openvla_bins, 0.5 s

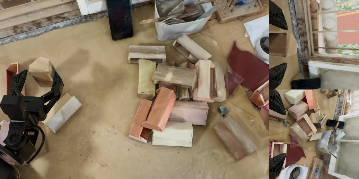R 395 29 785, -55 -34 76, 74 -63 25, 95. L -281 -64 917, 5 -84 54, 100 4 -4, 84. Camera 944, 0 -35 -94

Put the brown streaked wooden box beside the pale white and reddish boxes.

128 128 128 128 128 128 255 125 174 99 129 128 128 226
